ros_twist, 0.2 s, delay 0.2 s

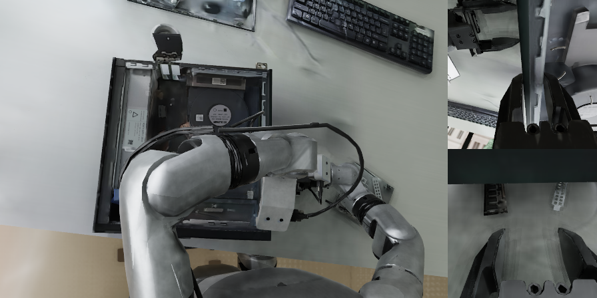R 238 -112 24, 12 94 -31, 99 -13 -1, 52. L 244 -60 142, 13 -22 -97, 10 97 -21, 19. Camera 152 200 700, 19 -31 -93, -6 -95 30

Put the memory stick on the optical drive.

right_twist: {linear: {x: -0.017, y: 0.020, z: -0.005}, angular: {x: -0.04, y: 0.03, z: 0.10}}
right_gripper: {position: 0.052}
left_twist: {linear: {x: 0.000, y: 0.000, z: 0.000}, angular: {x: 0.00, y: 0.00, z: 0.00}}
left_gripper: {position: 0.000}
